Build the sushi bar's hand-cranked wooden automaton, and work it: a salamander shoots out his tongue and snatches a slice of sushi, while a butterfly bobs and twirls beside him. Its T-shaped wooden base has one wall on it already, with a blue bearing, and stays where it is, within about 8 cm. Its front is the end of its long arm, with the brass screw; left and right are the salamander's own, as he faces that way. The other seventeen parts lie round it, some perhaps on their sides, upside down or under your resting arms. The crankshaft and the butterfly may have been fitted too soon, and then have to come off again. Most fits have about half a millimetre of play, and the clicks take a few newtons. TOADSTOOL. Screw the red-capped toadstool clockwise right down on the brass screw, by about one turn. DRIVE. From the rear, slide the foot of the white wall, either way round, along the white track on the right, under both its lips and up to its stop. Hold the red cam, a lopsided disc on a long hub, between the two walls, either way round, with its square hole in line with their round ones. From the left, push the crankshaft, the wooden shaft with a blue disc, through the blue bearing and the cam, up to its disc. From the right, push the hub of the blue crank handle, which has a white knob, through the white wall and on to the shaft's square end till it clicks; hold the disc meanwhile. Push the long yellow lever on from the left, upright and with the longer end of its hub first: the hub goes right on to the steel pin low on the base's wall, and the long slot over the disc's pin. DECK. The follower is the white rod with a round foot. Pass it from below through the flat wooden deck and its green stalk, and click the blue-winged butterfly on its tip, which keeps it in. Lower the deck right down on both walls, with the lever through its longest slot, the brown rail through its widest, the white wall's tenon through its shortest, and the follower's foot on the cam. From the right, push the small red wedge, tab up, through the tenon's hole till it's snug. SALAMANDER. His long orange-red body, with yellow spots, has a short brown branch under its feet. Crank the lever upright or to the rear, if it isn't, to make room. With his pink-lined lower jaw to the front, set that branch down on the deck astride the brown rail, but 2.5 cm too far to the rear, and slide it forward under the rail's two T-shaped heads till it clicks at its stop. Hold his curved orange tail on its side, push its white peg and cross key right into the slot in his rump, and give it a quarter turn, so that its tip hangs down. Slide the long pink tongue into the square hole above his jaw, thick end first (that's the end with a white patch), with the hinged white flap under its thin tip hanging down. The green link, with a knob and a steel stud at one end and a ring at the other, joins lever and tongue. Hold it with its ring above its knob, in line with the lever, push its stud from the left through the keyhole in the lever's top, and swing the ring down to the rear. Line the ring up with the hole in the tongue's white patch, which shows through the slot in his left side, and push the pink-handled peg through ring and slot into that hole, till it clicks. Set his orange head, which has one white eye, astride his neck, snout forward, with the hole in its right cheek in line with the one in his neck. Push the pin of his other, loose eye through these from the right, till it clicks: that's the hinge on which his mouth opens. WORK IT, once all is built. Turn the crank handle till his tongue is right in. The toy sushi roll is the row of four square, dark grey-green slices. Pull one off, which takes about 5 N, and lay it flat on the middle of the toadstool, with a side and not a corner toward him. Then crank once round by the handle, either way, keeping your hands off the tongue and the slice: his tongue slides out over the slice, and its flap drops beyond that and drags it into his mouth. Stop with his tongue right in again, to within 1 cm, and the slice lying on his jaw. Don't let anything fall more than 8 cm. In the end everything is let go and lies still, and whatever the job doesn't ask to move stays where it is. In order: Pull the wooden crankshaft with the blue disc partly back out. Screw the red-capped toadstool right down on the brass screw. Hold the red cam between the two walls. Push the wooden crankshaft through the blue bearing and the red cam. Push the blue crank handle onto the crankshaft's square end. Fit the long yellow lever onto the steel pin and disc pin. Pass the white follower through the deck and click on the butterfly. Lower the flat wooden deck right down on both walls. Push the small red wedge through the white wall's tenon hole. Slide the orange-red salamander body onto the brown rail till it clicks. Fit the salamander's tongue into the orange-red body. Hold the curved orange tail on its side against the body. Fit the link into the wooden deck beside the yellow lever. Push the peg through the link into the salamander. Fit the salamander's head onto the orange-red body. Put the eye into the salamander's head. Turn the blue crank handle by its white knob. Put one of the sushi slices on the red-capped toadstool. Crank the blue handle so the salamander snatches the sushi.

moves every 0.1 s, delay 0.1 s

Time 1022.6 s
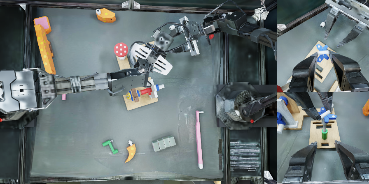C585 R541693305419551472468501595040 L530684302535571561586503448024

L499505499499500500490
L498506498
L498507497498499500490
L498507499
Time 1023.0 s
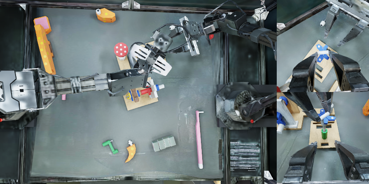C585 R541693305419551472468501595040 L530685302535572561586502449024

L499507498
L498508499
L498509499500500501490
L498509499
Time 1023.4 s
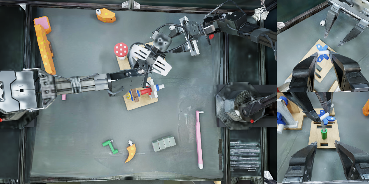C585 R541693305419551472468501595040 L530686302535571561586501449024

L498508498
L498508498
L497508498
L497508497
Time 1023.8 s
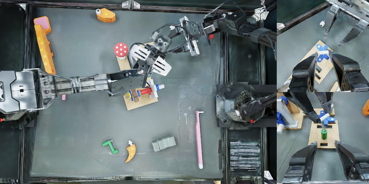C585 R541693305419551472468501595040 L531686302536570561586501448024

L497508497
L498506498
L498506498
L498506498
L498506498
L498506498
L498506498
L497506499
L498506498
L498506498
L498506499
L498506499
L498506498
L498505498499501501490
L498504499499502500490
L498502499500503500490
L498501500
L498501501501505501490
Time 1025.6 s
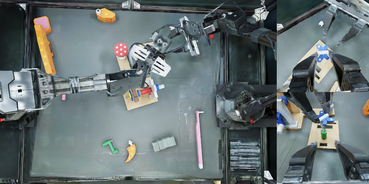C585 R541693305419551472468501595040 L531686301538570560584501446024

L498501501501507501490
L497504501499504501490
L496507500
L495507500
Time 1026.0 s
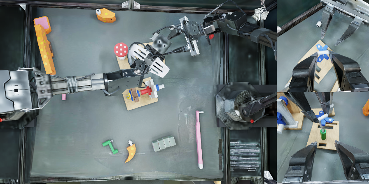C585 R541693305419551472468501595040 L531685301542570559581501441024

L495509499497499502490
L494512499496498502490
L494514498496498502490
L494516497496498503490
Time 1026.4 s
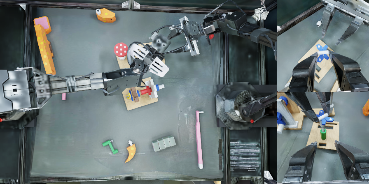C585 R541693305419551472468501595040 L531685301542570558581500442024

L495515497497499503490
L495515496497499503490
L495514497497499503490
L495514497497499503490
L495515497497499503490
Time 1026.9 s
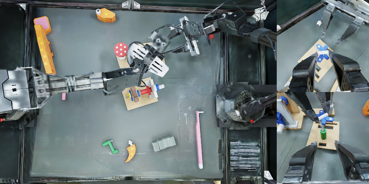C585 R541693305419551472468501595040 L530685301542571557581499442024

L495515496498499503490
L495515497498499503490
L495515497498499503490
L495515497498499503490
L495515497498499503490
L495515497498499503490
L495515496498499503490
L495515497498499503490
L496512498498499503490
L496509498498500502490
L497507498
L498505499499500501490
L498502500
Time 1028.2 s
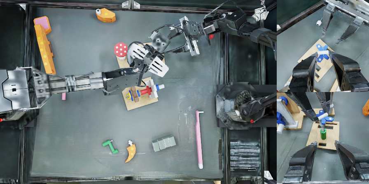C585 R541693305419551472468501595040 L530685301542571557581499442024

L499499500500499500490
L499499499500500500516
L499500500500500500516
L500499500500500500513
L502494502
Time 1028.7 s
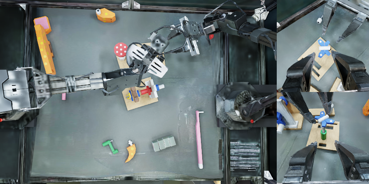C585 R541693305419551472468501595040 L529687300541572556582499442039

L502494503
L502494503
L502493503
L499488497
L494481492
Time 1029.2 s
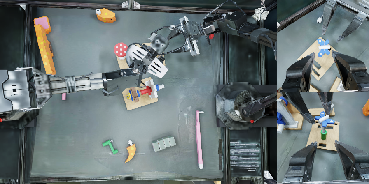C585 R541693305419551472468501595040 L529687300540572557582500442039

L492475487
L490471484
L489472485
L488472485
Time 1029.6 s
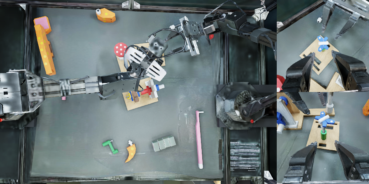C585 R541693305419551472468501595040 L526681295540572557581501442039

L492479490
L495486495
L497492499
L498493499
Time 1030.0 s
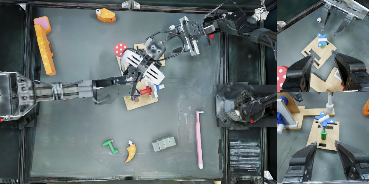C585 R541693305419551472468501595040 L525678293540572557581500442039

L498492500
L499492500
L499494500
L499497500
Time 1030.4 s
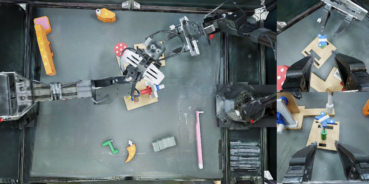C585 R541693305419551472468501595040 L525676293541571557581500442039

hold
hold
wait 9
R494504497500505500500
R488508494499510500500
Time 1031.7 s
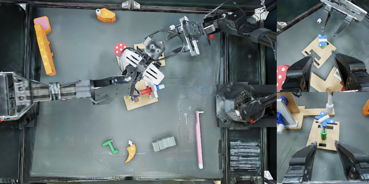C585 R541693306418551474471501596040 L524676293541571557581499442039

R484510491499513500500
R483509488499512501500
R488505492500509500500
R490504495500505500500
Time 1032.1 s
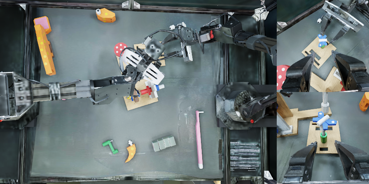C585 R536697303415551485485503599040 L524676293541571557581499442039

R491504496501503500500
R492504496
R492506495500501500500
R492507495
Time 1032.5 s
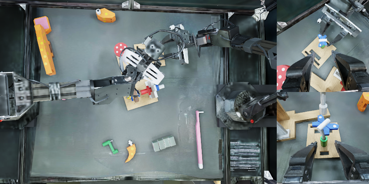C585 R533698303414550489488501599040 L524676293541571557581499442039

R492508495
R492508495
R494505497
R496503498
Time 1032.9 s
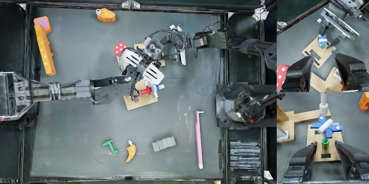C585 R531700301415551489489503599040 L524676293541571557581499442039

R497502500
R498502499
R497501500
R498501500
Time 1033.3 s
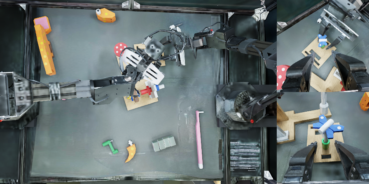C585 R531700301415551489488502599040 L524676293541571557581499442039

hold
hold
hold
R500501499500500500460 L492488497502500498521
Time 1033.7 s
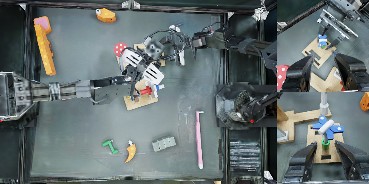C585 R531700301415551489488502599040 L524676293541571557581499442039

R500500500500500500460 L483476495504499496521
R500500500500500500475 L479468492505499495511
R500500500500500500484 L474473486508500495500
R500500500500500500484 L470480483511501495500
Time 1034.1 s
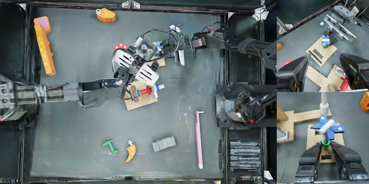C585 R530700301415551489488502599017 L517667291544566562583497444059

R501500499499500500484 L471486482513502496500
L472489478515504495500
L471492476516506493500
L480496481512506495500
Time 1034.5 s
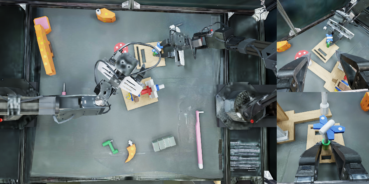C585 R530700301415551488488502599017 L506661284550551570581499442059

L483497480511508495500
L481499477512510493500
R499492500 L480501469512514491500
R499485501 L482502464512517491500
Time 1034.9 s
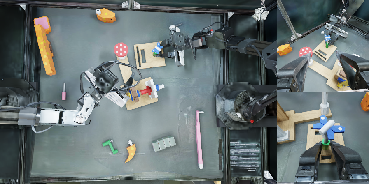C585 R530700301415551488488503599017 L500659276563536569574497433059

R500477501 L483507463510518493500
R499473503 L482510463508519493500
R499479504503501501490 L489510475506513497500
R499480503503501501490 L488513476505513499500
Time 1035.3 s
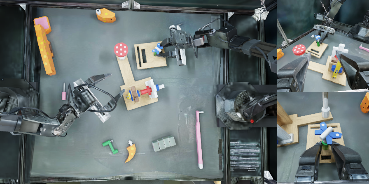C585 R531695301415552487488504599017 L494659263579523557559496419059

R499479502 L485517473504514498500
R499481502 L487516475503513499500
R499481502 L486520475503513501500
R499480503 L485524478503512503500
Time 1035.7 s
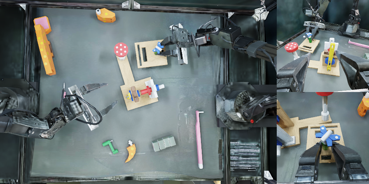C585 R531690301415552488488504599017 L489663256587520545546495412059

R498480503 L484525478503512503500
R498483504 L488521483503509503500
R498485503 L490521490503506504500
R499485502 L492521494503504505500
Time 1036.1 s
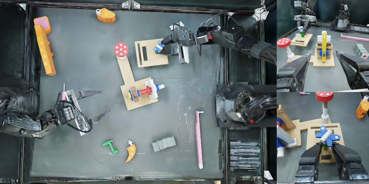C585 R531687301415552488488504599017 L485668249592520535536497407059

R499485503 L493521496503503505500
R498487503 L494520496503503505500
R498488503 L494520497503502506500
R498488503 L494520498502502505500
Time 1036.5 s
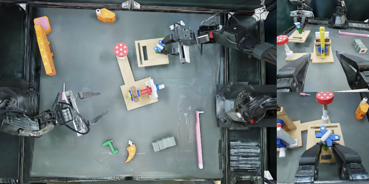C585 R531685301415552488488504599017 L483671248592522532533499406059

R498488503 L494520498502502505500
R498488503 L495520498503502506500
R498489503 L495518498503501505500
R498490503 L496516498503501505500
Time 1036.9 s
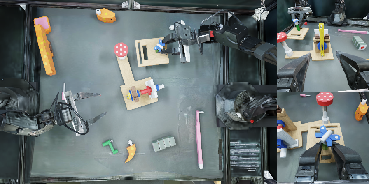C585 R531684301415552488488504599017 L482673247592524530531500405059

R498491503 L497514499503500504500
R499491503 L498513500502500503500
R498491503 L498512501502500503500
R499494502 L498512500502500503500
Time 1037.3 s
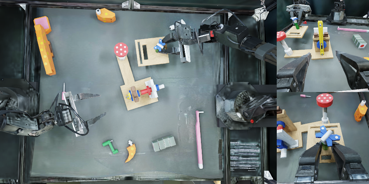C585 R531682301415551488488503599017 L481674247592524529530500405059

R499496502 L498512502502499503500
L499508501
L499505500
L499503500
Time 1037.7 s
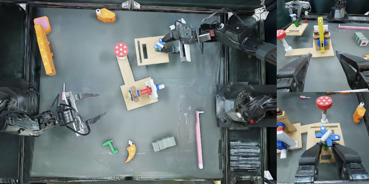C585 R530681301415551489488502599017 L481676247592526530531503405059

hold
hold
hold
R498479499500499500490
R495458499500498501490
